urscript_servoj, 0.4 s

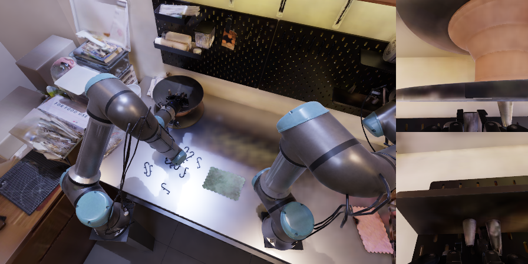R joints 27 -93 113 -151 -63 -28, 491 -759 355, 68 -30 -67, 41 91 0, 22. L joints 48 -51 124 -235 -69 -7, 639 104 153, 90 -32 -29, 33 94 0, 19. Camera -192 -24 1038, 56 3 -83, 6 -100 0
servoj([0.4729, -1.6280, 1.9731, -2.6283, -1.0911, -0.4896]) # right
rq_move(191) # right
servoj([0.8460, -0.8877, 2.1614, -4.0965, -1.2010, -0.1137]) # left
rq_move(199) # left

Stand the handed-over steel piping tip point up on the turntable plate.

servoj([0.4725, -1.6222, 1.9761, -2.6337, -1.0866, -0.4955]) # right
rq_move(255) # right
servoj([0.8460, -0.8629, 2.1583, -4.1175, -1.2011, -0.1136]) # left
rq_move(162) # left
